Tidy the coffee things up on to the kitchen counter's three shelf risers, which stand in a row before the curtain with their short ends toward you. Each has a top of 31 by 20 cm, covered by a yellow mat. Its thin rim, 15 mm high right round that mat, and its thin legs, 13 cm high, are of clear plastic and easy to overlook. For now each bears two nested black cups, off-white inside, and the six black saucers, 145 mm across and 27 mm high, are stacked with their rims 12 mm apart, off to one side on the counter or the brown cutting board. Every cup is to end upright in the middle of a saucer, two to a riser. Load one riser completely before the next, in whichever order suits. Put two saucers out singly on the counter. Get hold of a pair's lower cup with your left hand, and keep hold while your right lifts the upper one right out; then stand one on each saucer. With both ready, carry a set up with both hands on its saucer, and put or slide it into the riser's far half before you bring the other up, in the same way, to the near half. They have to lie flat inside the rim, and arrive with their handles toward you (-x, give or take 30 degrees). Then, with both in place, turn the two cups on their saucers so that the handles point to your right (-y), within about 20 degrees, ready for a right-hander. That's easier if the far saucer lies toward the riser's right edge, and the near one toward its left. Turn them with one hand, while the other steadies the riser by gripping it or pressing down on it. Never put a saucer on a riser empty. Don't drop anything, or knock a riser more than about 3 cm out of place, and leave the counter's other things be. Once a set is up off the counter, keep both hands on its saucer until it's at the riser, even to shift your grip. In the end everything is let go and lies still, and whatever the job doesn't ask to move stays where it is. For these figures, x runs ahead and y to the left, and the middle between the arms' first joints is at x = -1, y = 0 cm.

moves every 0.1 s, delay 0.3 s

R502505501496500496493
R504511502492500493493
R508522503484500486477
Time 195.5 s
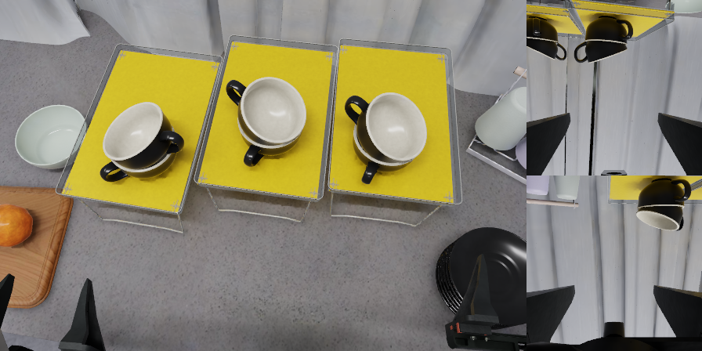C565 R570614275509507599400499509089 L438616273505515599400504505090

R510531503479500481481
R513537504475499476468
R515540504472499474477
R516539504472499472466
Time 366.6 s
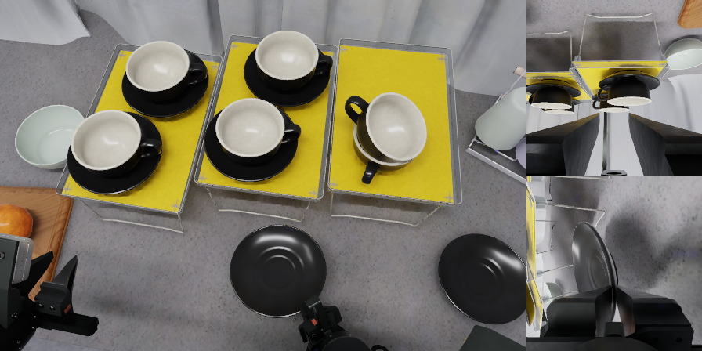C565 R514666274460562567530578446005 L436625282512559580402496518029

R478522496501482501496
R487516494497490498496
R490509493495492497496
R490504495495494498496
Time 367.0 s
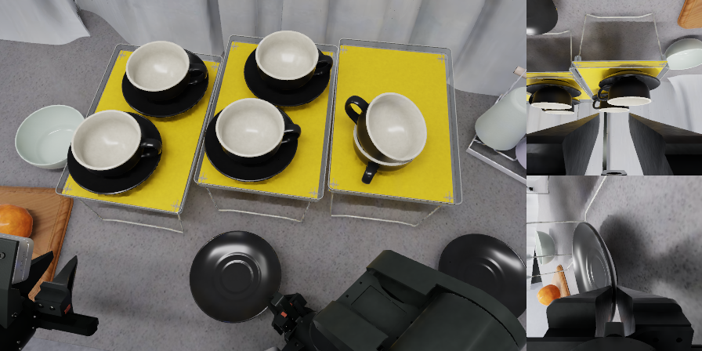C565 R502676277439558555544582463005 L436625282512559580402496518029

R492508493494494497496
R495510491493495497496
R497513489493495497496
R499514487493495497514
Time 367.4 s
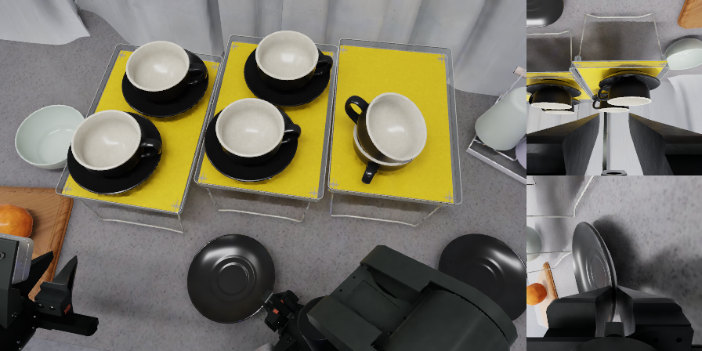C565 R500679279441563551550578462005 L436625282512559580402496518029

R499515487494495498506
R499513487494495498507
R494506491497495501500
R494504491496495501510
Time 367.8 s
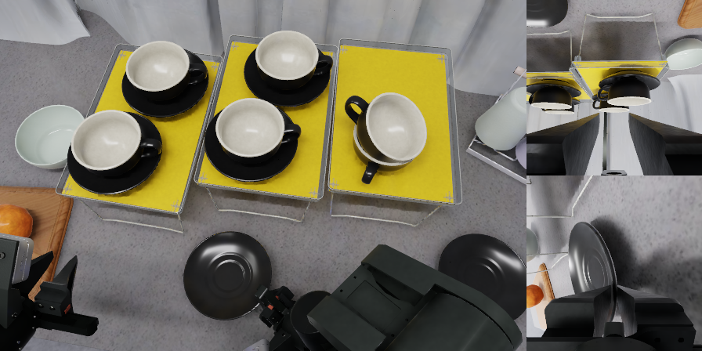C565 R501682278444567549553574459013 L436625282512559580402496518029

R494502491496495501509
R495502491496495502505
R496503490496495502500
R496503490496495502500
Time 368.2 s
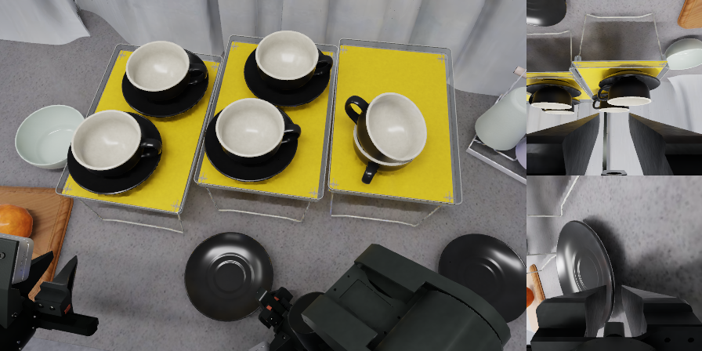C565 R500683279445567549553574459019 L436625282512559580402496518029

R495503490496494502500
R496503490496494502500
R497503491497495501500
R498502494498497500500
R499502497
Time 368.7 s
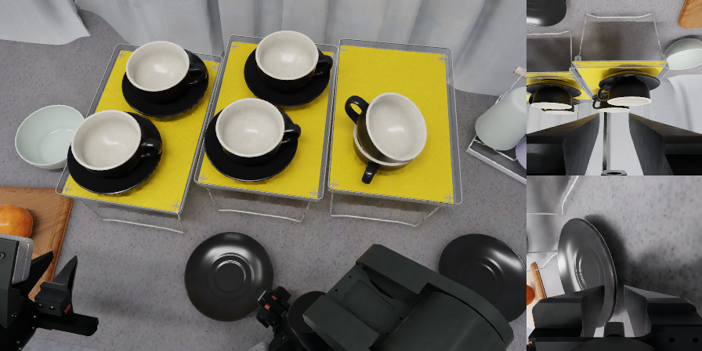C565 R499683278443567548553574460022 L436625282512559580402496518029

hold
hold
hold
hold
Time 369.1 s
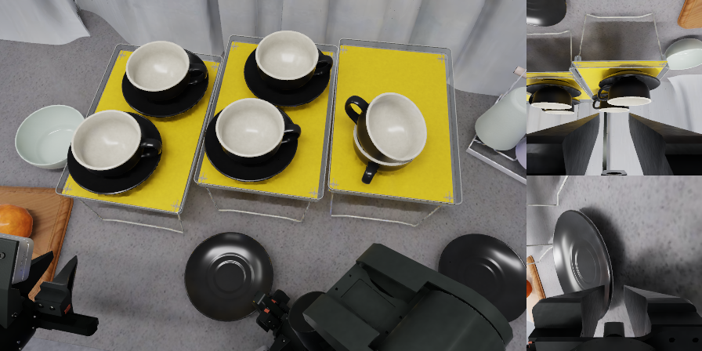C565 R499683276441568544554573459022 L436625282512559580402496518029

R506494496
R512488491
R519477489500505500500
R522470489500509501500
R531474494500521500500
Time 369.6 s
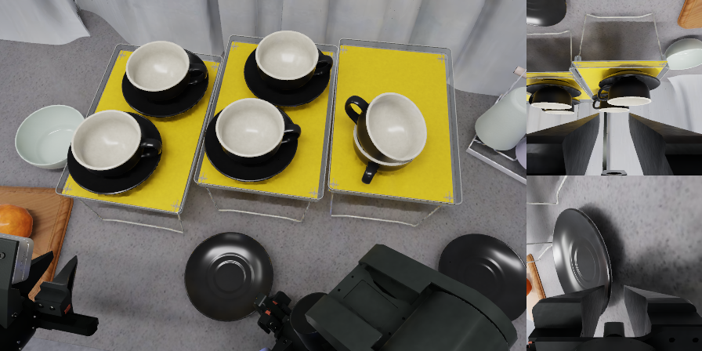C565 R500682275441568544555573459022 L436625282512559580402496518029

R538481496500529500500
R544487499500535500500
R546488502500537501500
R547491504501537501500
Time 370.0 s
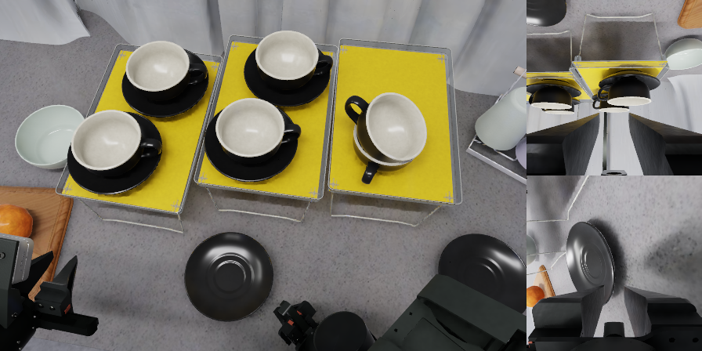C565 R510673271449568552548573452022 L436625282512559580402496518029

R548494503500537501500
R549496502500536501500
R549497501501536500500
R550499499501536500500
